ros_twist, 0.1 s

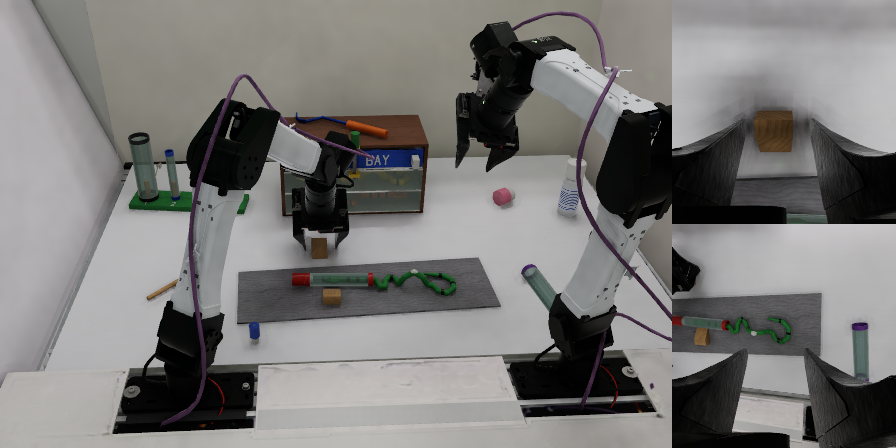R 300 -182 247, 54 15 -83, -1 -98 -19, 53. L 393 89 18, 51 1 -86, 1 -100 0, 58. Camera -765 120 822, 83 -5 -55, -5 -100 0

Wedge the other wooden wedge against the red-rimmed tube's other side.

right_twist: {linear: {x: 0.000, y: 0.000, z: 0.000}, angular: {x: 0.00, y: 0.00, z: 0.00}}
right_gripper: {position: 0.054}
left_twist: {linear: {x: 0.000, y: 0.000, z: 0.000}, angular: {x: 0.00, y: 0.00, z: 0.00}}
left_gripper: {position: 0.054}
